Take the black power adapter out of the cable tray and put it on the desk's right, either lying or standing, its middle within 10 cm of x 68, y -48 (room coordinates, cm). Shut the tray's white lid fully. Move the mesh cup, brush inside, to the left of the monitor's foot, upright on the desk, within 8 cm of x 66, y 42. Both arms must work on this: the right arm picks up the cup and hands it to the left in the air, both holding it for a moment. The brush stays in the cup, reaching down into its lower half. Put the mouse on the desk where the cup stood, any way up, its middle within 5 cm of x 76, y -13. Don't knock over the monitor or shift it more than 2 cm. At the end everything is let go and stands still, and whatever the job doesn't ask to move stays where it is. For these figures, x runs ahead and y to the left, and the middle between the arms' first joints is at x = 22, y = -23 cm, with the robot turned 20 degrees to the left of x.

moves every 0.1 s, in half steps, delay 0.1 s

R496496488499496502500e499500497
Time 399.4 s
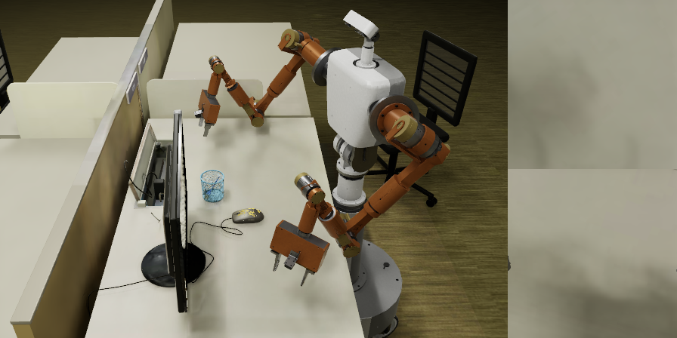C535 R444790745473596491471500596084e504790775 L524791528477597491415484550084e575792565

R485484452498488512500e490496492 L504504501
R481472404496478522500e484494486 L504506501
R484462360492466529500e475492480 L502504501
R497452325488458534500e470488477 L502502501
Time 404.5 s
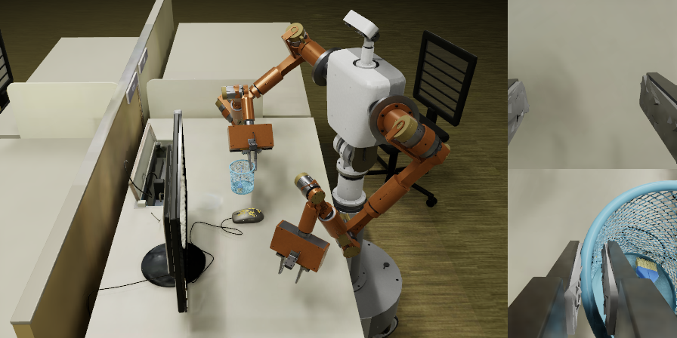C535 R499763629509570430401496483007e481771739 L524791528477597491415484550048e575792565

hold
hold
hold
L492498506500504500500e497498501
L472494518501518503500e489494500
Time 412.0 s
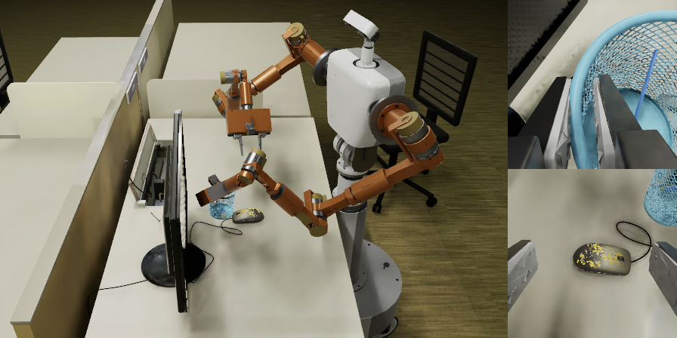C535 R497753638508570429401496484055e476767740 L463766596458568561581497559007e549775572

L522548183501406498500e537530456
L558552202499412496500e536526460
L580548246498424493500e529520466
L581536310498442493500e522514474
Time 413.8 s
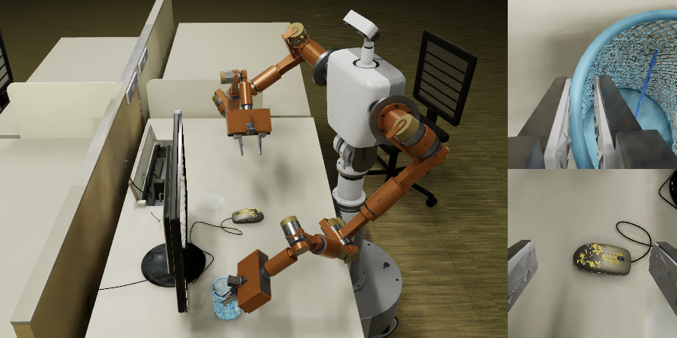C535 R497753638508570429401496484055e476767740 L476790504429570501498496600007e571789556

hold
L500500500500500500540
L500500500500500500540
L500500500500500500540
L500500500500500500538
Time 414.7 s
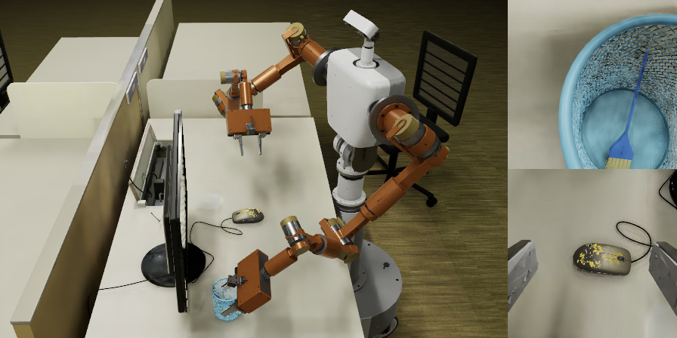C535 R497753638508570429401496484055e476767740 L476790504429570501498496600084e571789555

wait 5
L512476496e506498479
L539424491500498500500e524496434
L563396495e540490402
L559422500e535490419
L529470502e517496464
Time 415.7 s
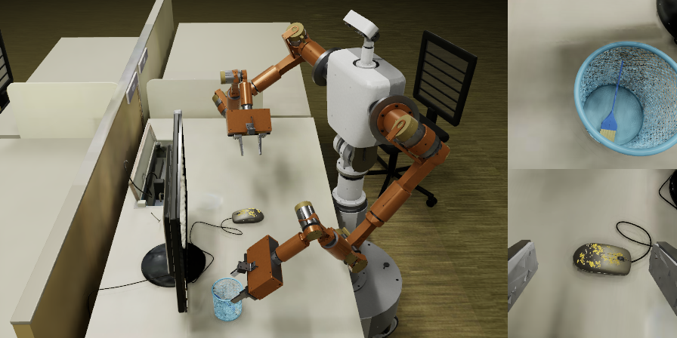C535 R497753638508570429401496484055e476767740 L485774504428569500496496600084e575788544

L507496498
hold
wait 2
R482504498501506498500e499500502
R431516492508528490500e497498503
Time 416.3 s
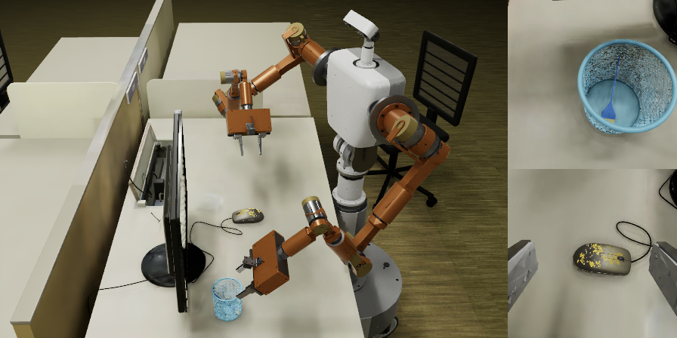C535 R497753638508571430401496484055e476767740 L487772504428570500497496600084e577787540

R366536494516556480500e493494502
R313556507521578476500e490490505
R280574532525596471500e487488506
R270590566528606470500e487486506
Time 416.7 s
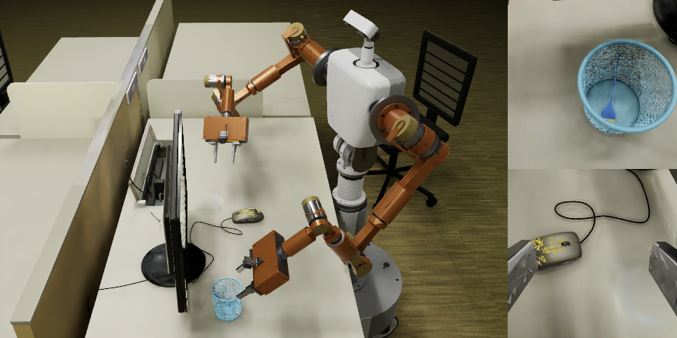C535 R466763639490579440405511531055e474766741 L487772504428570500497496600084e577787540

R279600599529610472500e487488506
R306600626530608475500e487486506
R343594637528598480500e487486506
R383580630526584486500e490488505
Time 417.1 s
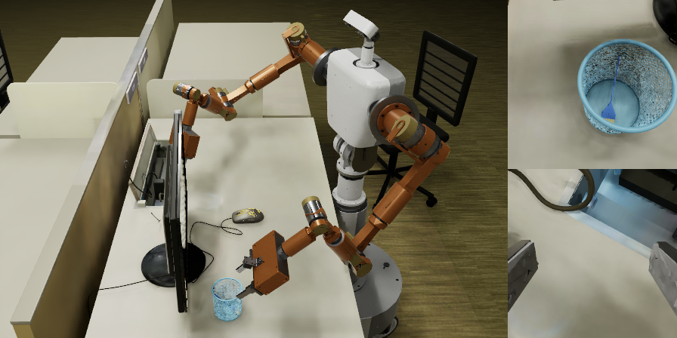C535 R422783661472593476460511591055e472763742 L487772504428570500497496600084e577787540

R424558606522562491500e492492504
R459532566512536496500e495494502
R485512524504514499500e497498501
R496502505
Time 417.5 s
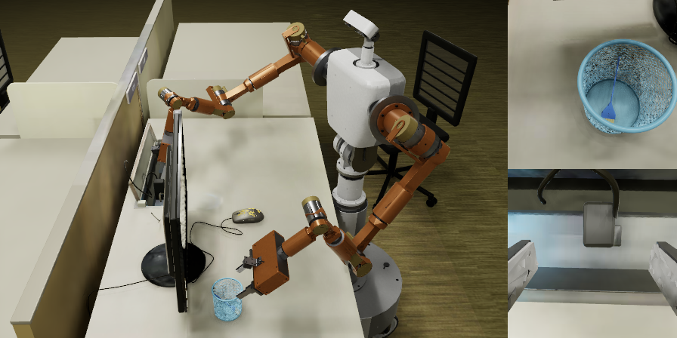C535 R408794680472596500499500600055e470761743 L487772504428570500497496600084e577787540

hold
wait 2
R491526497e513512492
R474588495498500499500e547540476
R475644506e574562467
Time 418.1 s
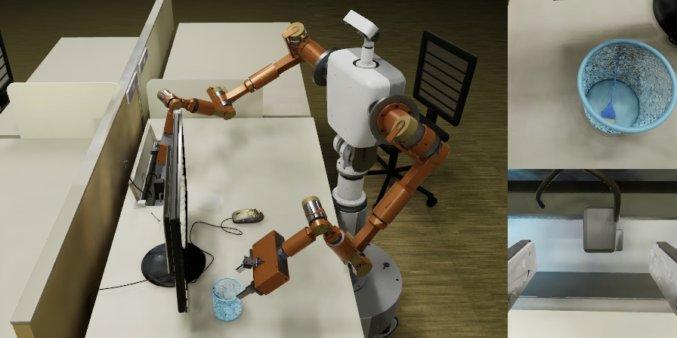C535 R405798680471596499499500600055e472763742 L487772504428570500497496600084e577787540

R493634513501498496500e566552475
R504566508e532524488
R502514501
hold
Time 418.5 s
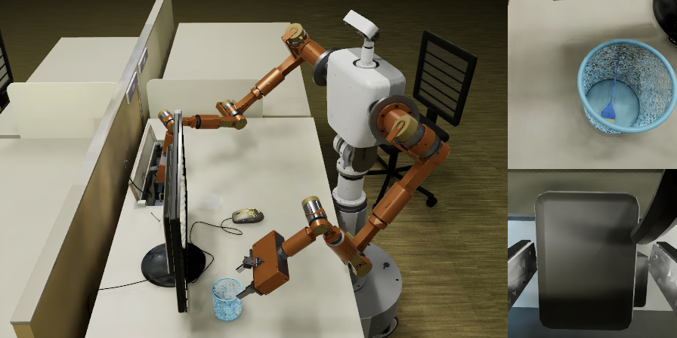C535 R404819682473596500498500600055e482771737 L487772504428570500497496600084e577787540

hold
hold
R500500500500500500466
R500500500500500500466
R500500500500500500484
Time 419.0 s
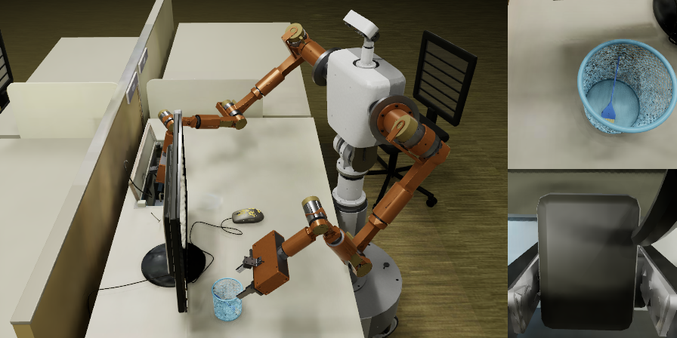C535 R404819681473596500498500600033e482771737 L487772504428570500497496600084e577787540

R500500500500500500492
R500500500500500500492
R500500500500500500492
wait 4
R499456496501498503490e502492484
R505368498e502474448
R514308507e502456424
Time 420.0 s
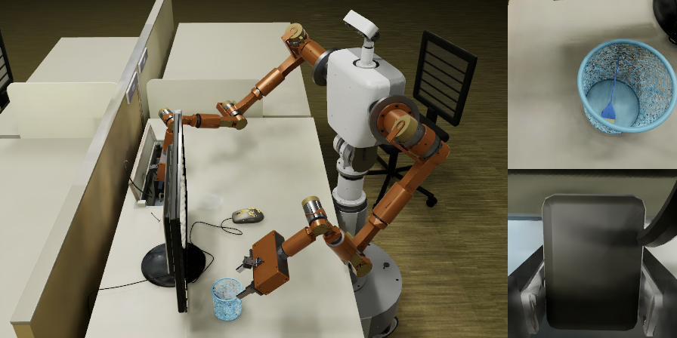C535 R404811681473596500497499600030e483770735 L487772504428570500497496600084e577787540

R519350513498504499490e503462437
R513436507e502484471
R504488499
hold
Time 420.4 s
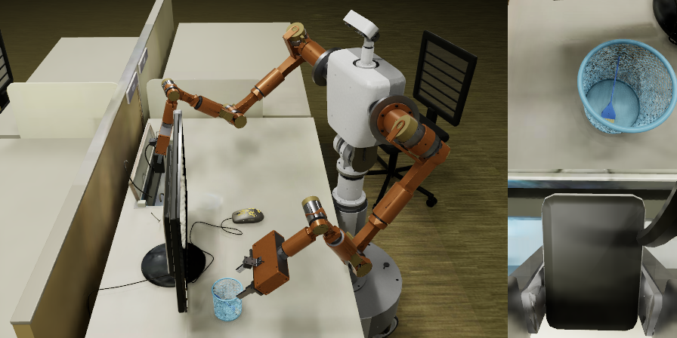C535 R406787683473596500499500600029e482764724 L487772504428570500497496600084e577787540

hold
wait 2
R501500503498498499490e501504504
R510502508497490497490e502510513
R521506518498482495490e504520525
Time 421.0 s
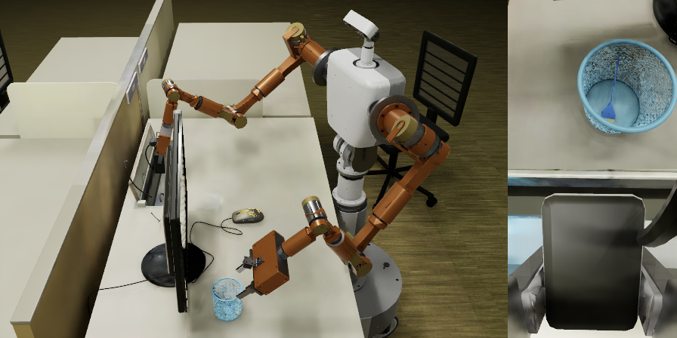C535 R407787684473596499497500600029e483765725 L487772504428570500497496600084e577787540

R533510527496472494490e508530537
R543510535492464493490e513538547
R553508540492456493490e516542557
R563506548493450495490e517544566
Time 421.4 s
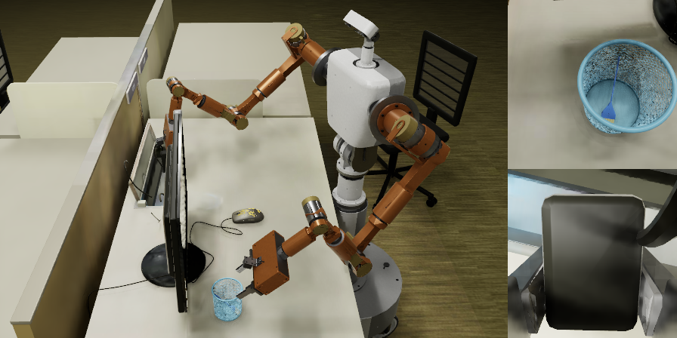C535 R414789689479597490474505596029e485771733 L487772504428570500497496600084e577787540

R574504554492444499490e523546572
R581504559493440502490e526546575
R588502561497438503490e528542576
R594500564498436506490e530536577
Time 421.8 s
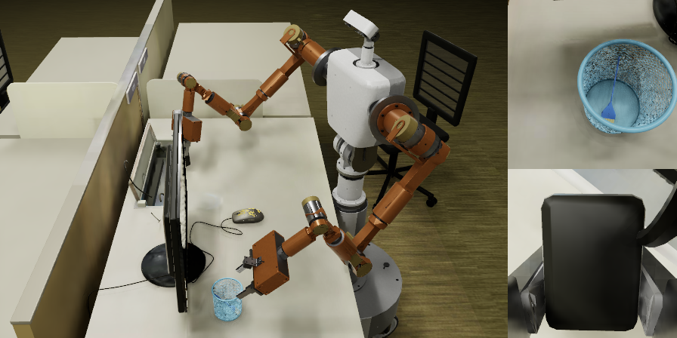C535 R430789700487596477436509576030e489779747 L487772504428570500497496600084e577787540

R596500564497434508490e532534575
R595500562499436508490e532528571
R589500560501442509490e529522566
R580500554504448508490e527518556
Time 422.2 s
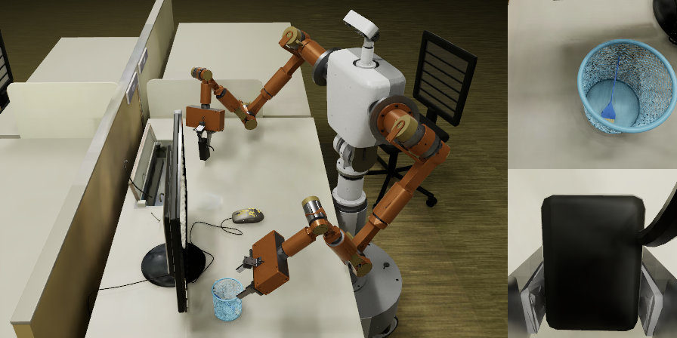C535 R450789712494596471407505537030e496786762 L487772504428570500497496600084e577787540

R569502546504456506490e522514546
R552502533502468505490e518510534
R531502522501482503490e512506521
R512500508500494500490e504502508
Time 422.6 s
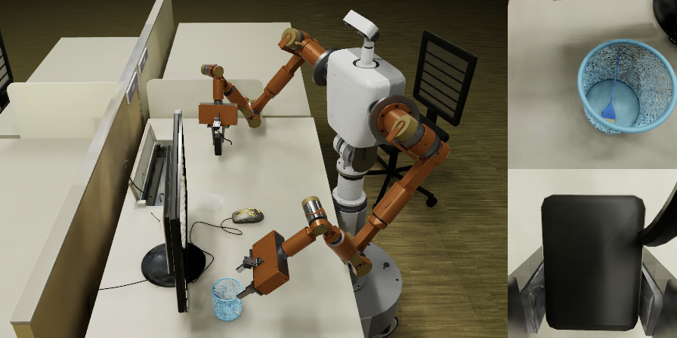C535 R463789721498596472401501510030e500789771 L487772504428570500497496600084e577787540

hold
hold
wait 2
R500514500e510506508
R498542499e531514522
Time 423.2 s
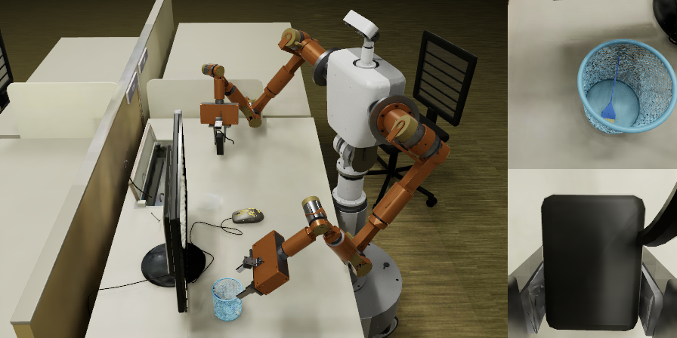C535 R464789721499596472400501508030e501789772 L487772504428570500497496600084e577787540

R501548503e536516524
R504526501e521510512
R502506501
hold
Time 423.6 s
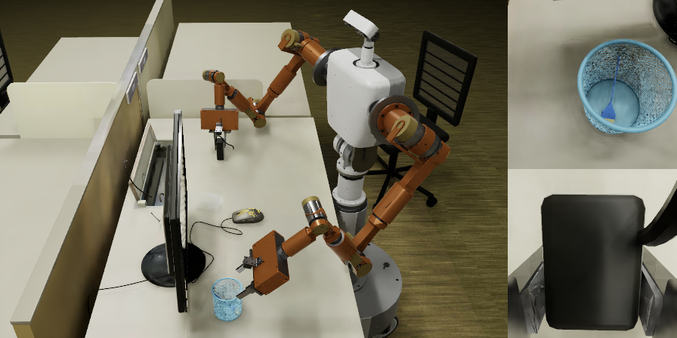C535 R464796722499596472400502508030e506791775 L487772504428570500497496600084e577787540

hold
hold
R500500500499500502527
R500500500499500502527
R500500500500500500513
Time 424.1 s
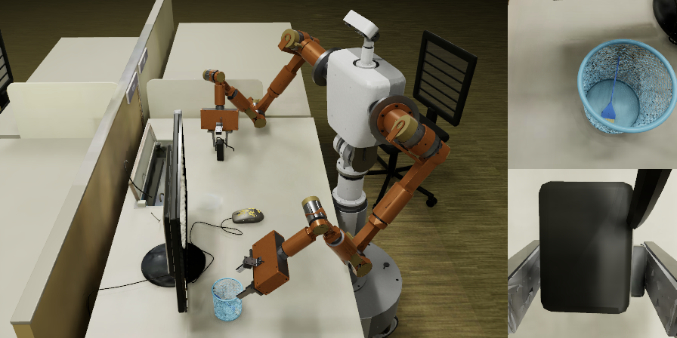C535 R464796721498596472400501508049e506791775 L487772504428570500497496600084e577787540

hold
hold
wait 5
R499472497e474488489
R498414495e424462464
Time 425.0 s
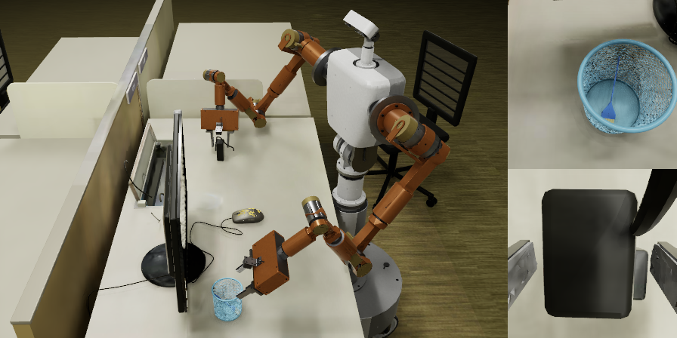C535 R464796721498596472400501508056e506791775 L487772504428570500497496600084e577787540

R497372497e391438448
R497392501e409442457
R497450501e459472479
R497488501
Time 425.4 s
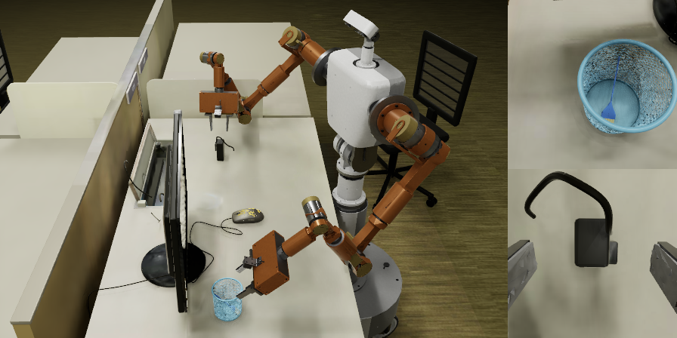C535 R464775721498596472400501508056e489782767 L487772504428570500497496600084e577787540

hold
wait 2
R491500495e495496496
R459496483499502502500e487490489
R420494469498502506500e476480479
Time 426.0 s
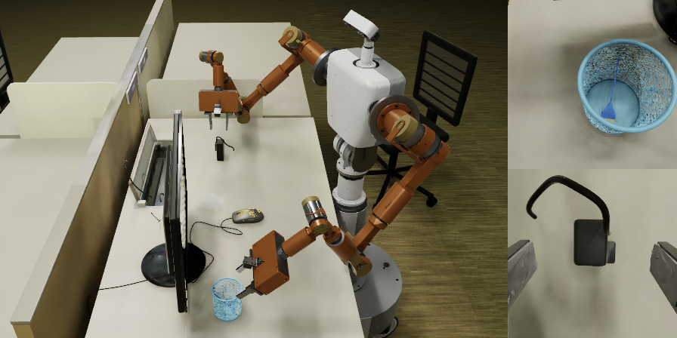C535 R462774720498596472400500508056e487780766 L487772504428570500497496600084e577787540

R383494460499504510500e467472469
R357496461502506511500e458464462
R339498468508504513500e454456456
R336504477514502515500e453450453
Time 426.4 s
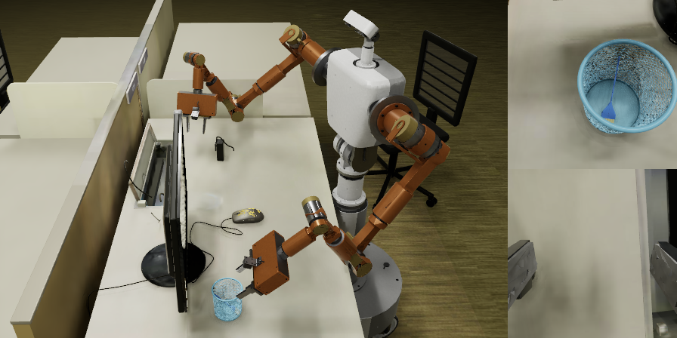C535 R436774713490596473401493511056e480774760 L487772504428570500497496600084e577787540

R340508489520500516500e457448455
R353510502524496515500e458446457
R373508512527494514500e465450462
R399506515526492511500e471456468
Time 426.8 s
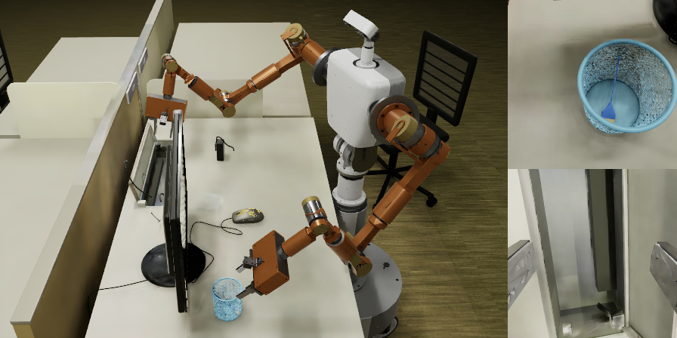C535 R403776712480597487402480506056e471764751 L487772504428570500497496600084e577787540

R427502514522492510500e478466477
R458500510513496505500e488480487
R484500503e496490494
hold
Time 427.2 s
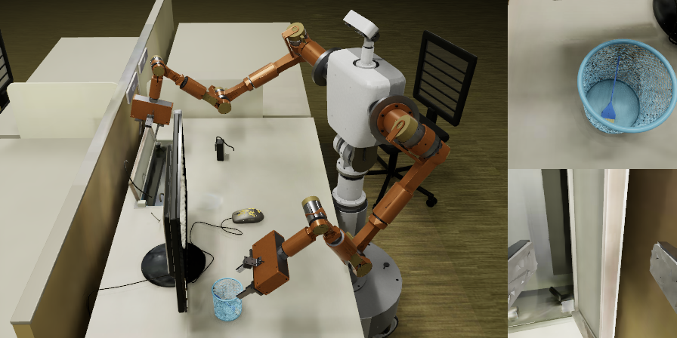C535 R390777714475597499403475499056e467758747 L487772504428570500497496600084e577787540

hold
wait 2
R487532500e505508504
R467590499e516524508
R468606501e518526509
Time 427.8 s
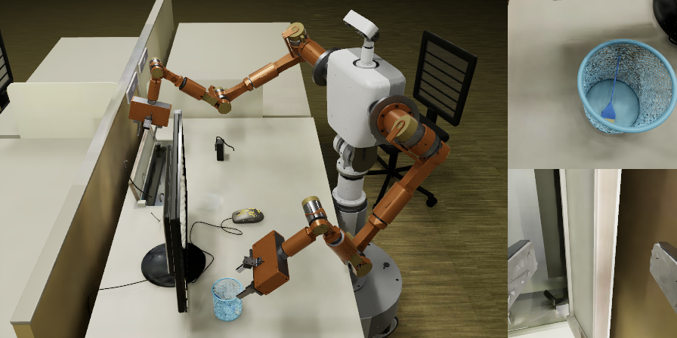C535 R387782714474597499403474499056e468759747 L487772504428570500497496600084e577787540

R487558502e511516506
R497512501
hold
hold
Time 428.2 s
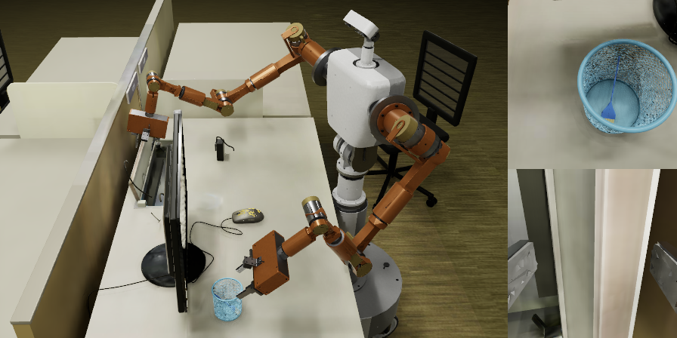C535 R385793714475597499403475499056e471763748 L487772504428570500497496600084e577787540

hold
R506506502501500503500e509512505
R526524505503502510500e533544516
R552542508502502518500e563576531
R579552505501500520500e586594544
R595552502500500519500e594590546
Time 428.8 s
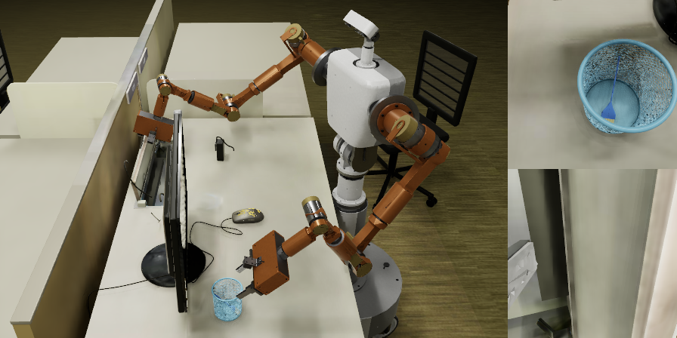C535 R391797715465594501406465500056e478771752 L487772504428570500497496600084e577787540

R592542497499498515500e587572542
R565526498499496508500e558544527
R528510499e526518511
R504502499
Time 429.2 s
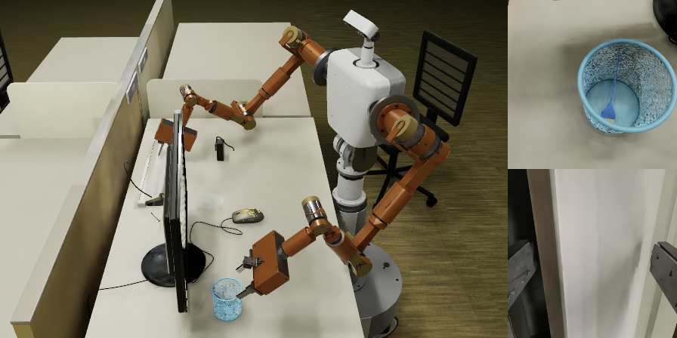C535 R407804715458591499409458498056e493784759 L487772504428570500497496600084e577787540

hold
hold
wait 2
R517482500e503502499
R551444499e502500494
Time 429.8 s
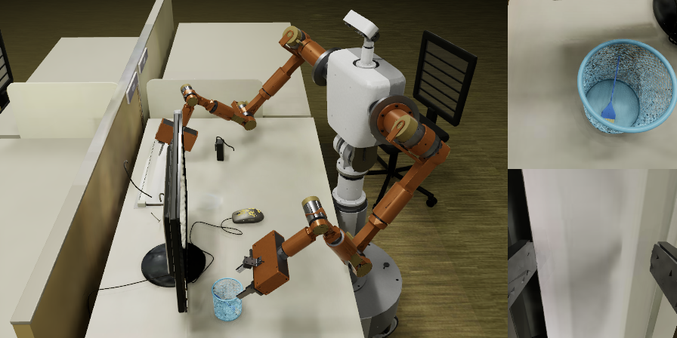C535 R408804714457590499410457498056e493785759 L487772504428570500497496600084e577787540

R577420500e501500492
R566436500e501500492
R530472500e501502496
R506496500
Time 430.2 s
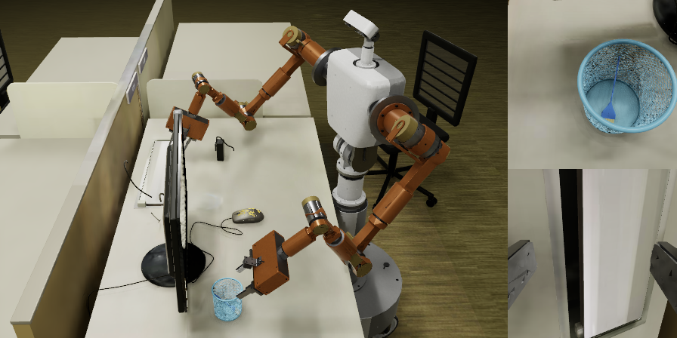C535 R420791715457590499410457498056e493785758 L487772504428570500497496600084e577787540

hold
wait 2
L498498506501502498500e497498497
L490494522e492496497
L479488546504504499500e489494500
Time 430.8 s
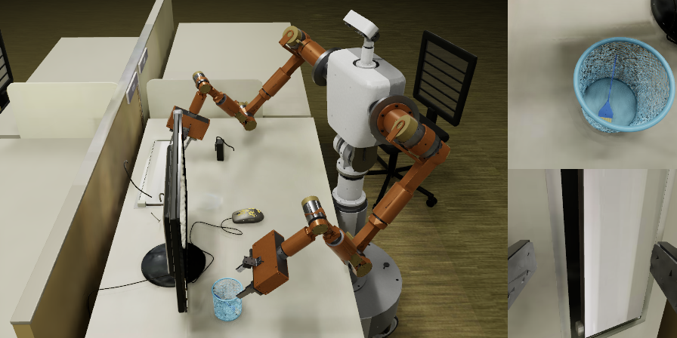C535 R420790714457590499410457498056e494785757 L487772505429571501497496600084e577787540

L469482568507506498500e482492502
L463480586508506496500e475488504
L460478605506506494500e471486504
L462476623506506494500e468484506
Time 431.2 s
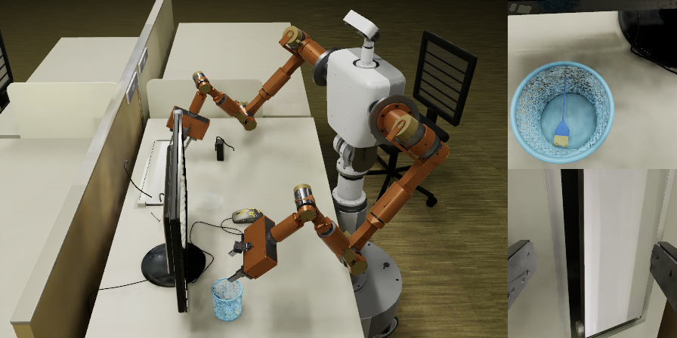C535 R420790714457590499410457498056e494785757 L481769517430572506500492600084e574786540

L466476637507508492500e466482507
L475482646508508490500e462478510
L484486651506506489500e460478511
L493494655503506486500e459476513
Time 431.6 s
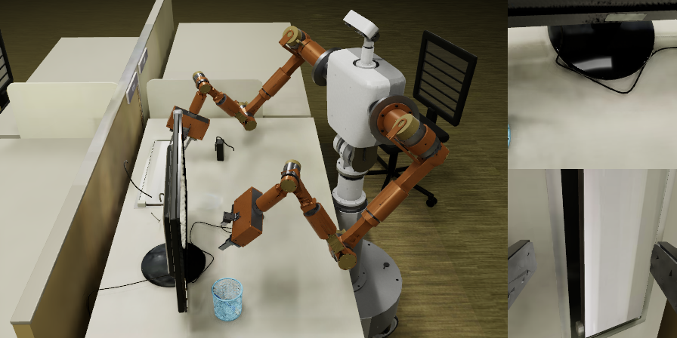C535 R420790714457590499410457498056e494785757 L474765549436576514503485599084e566781541

L505500653501504485500e457472514
L517506648498502487500e459472515
L526514641497502486500e460472517
L534520631495500485500e459470519
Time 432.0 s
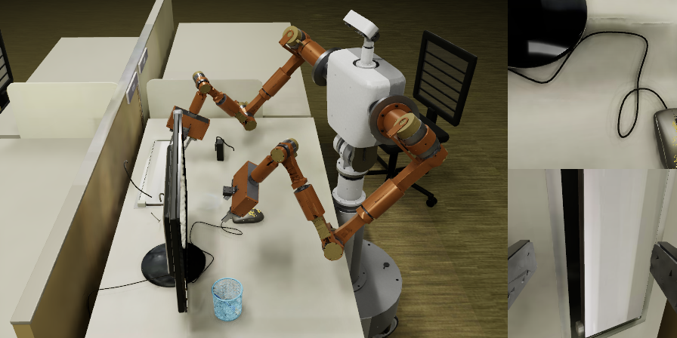C535 R420790714457590499410457498056e494785757 L476766581445582516503483599084e557775544

L540526619492498487500e461472520
L544530603489498490500e465472519
L547532587488496492500e467474520
L546534572488494492500e472476520
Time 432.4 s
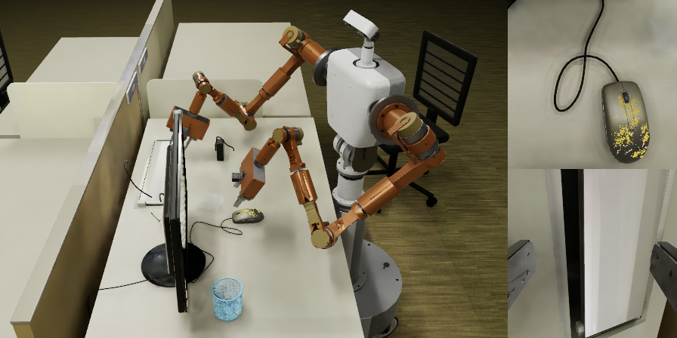C535 R420790715457590499410457498056e494785757 L485772605453588509499489599084e549770548

L545534559489494494500e474478518
L541532546489494496500e479480516
L535528534491496497500e482484515
L527522525492496497500e485486512
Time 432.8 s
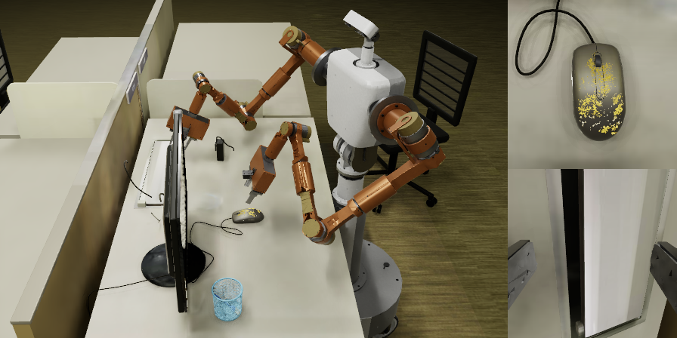C535 R420790714457590499410457498056e494785757 L494780617457590500494496600084e545765552

L520516516494496500500e488490509
L512508508e494494506
L505504504e497498503
hold
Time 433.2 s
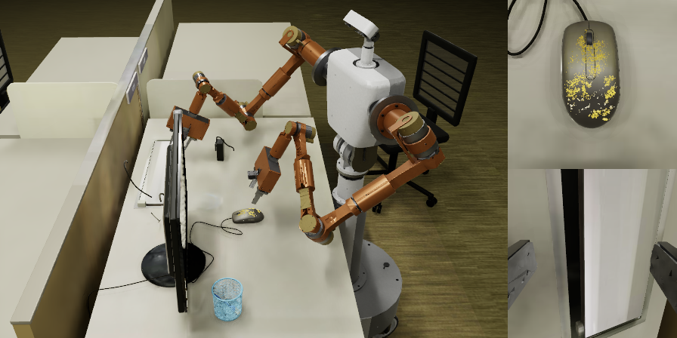C535 R420790714457590499410457498056e494785757 L497783620458591496492500600084e543764553

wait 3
L495512502e499498496
L487548508e505500485
L480588510e513502471
L480612503e515504463
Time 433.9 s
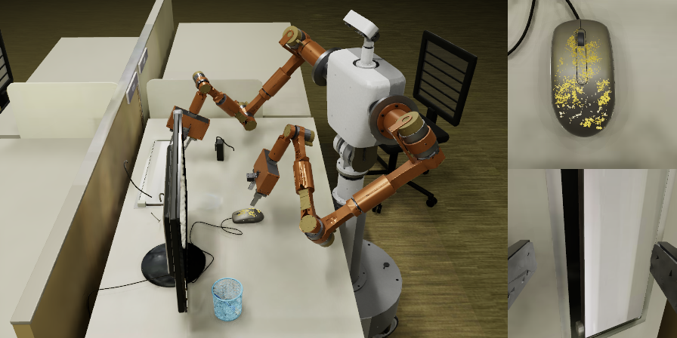C535 R420790714457590499410457498056e494785757 L496789622457590497492500600084e543763551

L485608495e517504466
L492574493e511502476
L498530495e505500491
L501506498
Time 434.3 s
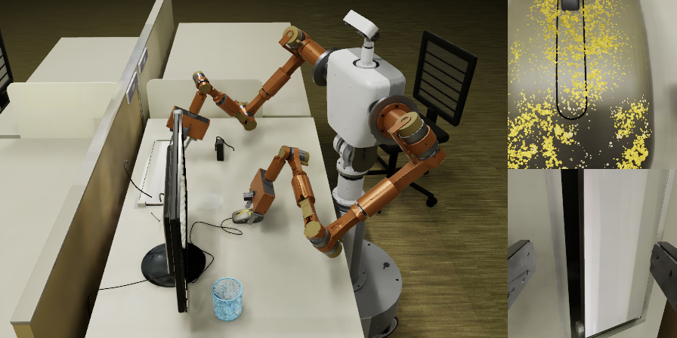C535 R420790714457590499410457498056e494785757 L493808621458591496492500600084e546764545

hold
hold
hold
L500500500498500499471
L500500500498500499471
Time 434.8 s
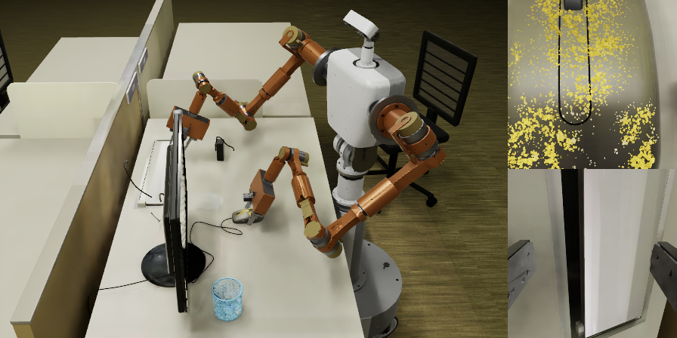C535 R420790714457590499410457499056e494785757 L493808621458591496492500600075e546764545

L500500500500500500488
L500500500500500500495
L500500500500500500495
L500500500500500500495
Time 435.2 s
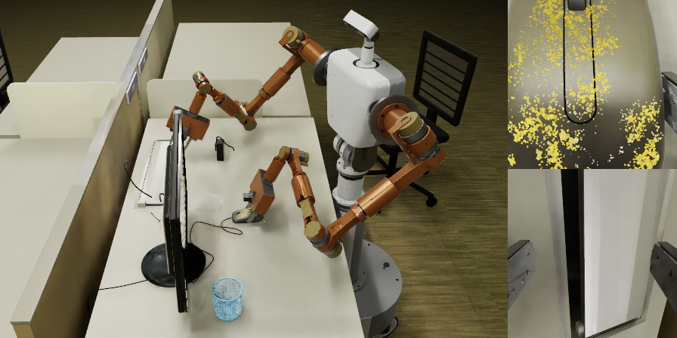C535 R420790714457590499410457499056e494785757 L493808621458591496492501600060e546764545

L500500500500500500505
hold
hold
hold
L469480516500504500500e477480517
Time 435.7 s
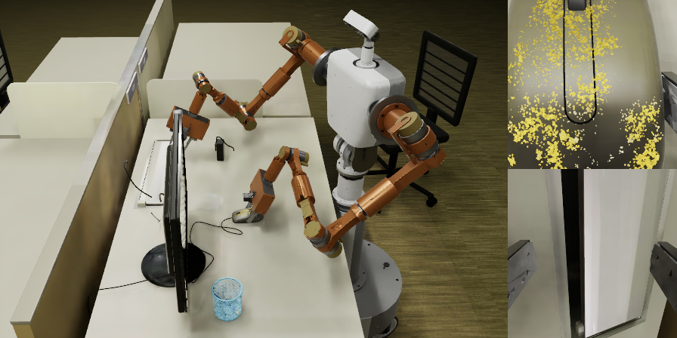C535 R420790714457590499410457498056e494785757 L493808621458591496492501600060e545763546

L403430557498510499500e430436558
L365384592500516500500e401400592
L393390585503514503500e423410579
L455446541501506503500e468456537
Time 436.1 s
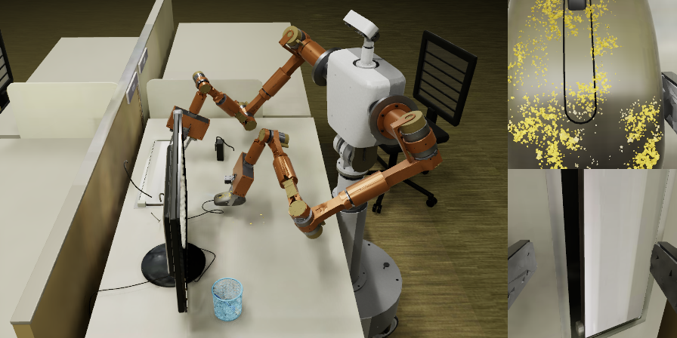C535 R420790714457590499410457499056e494785757 L474793633458591499500501600060e534752556

L492488510
hold
hold
hold
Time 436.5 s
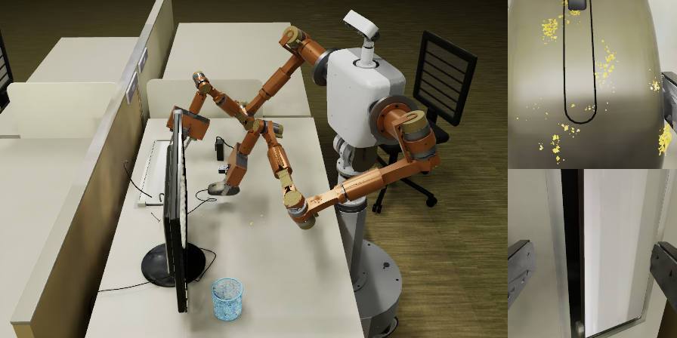C535 R420790714457590499410457499056e494785757 L471789637458591500501500600060e530747560

hold
hold
hold
hold
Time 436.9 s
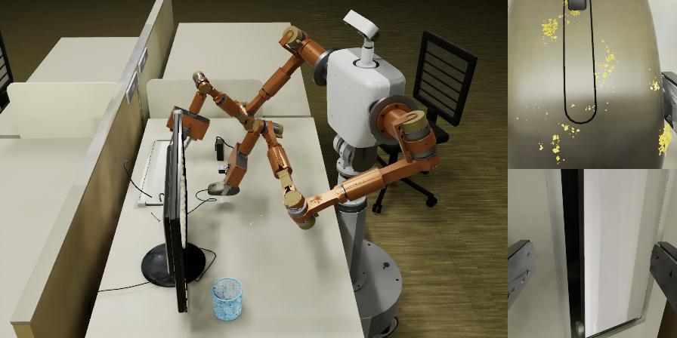C535 R420790714457590499410457499056e494785757 L471789637458591500501500600060e530747560

hold
hold
hold
hold
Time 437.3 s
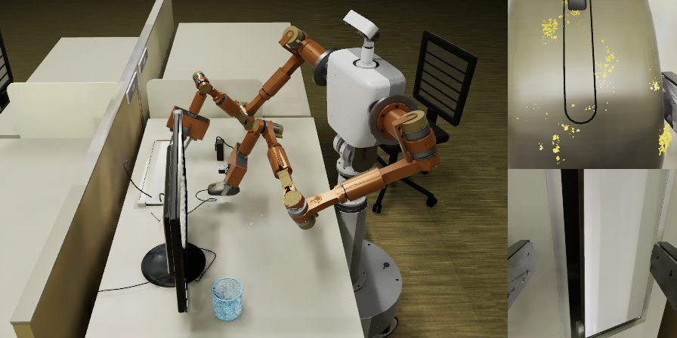C535 R420790714457590499410457499056e494785757 L471789637458591500501500600060e530747560

hold
hold
hold
hold
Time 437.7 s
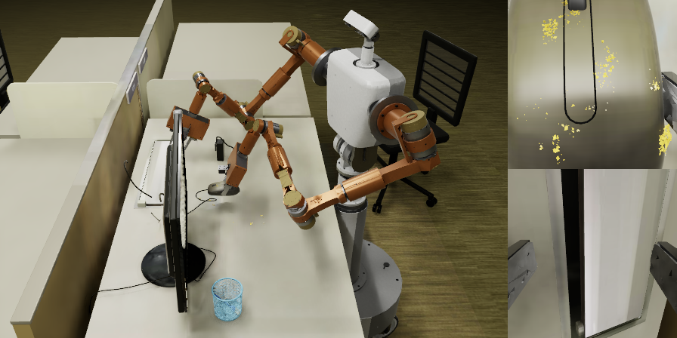C535 R420790714457590499410457499056e494785757 L471789637458591500501500600060e530747560

hold
hold
L493510508e500500506
L473534527501504498500e495496520
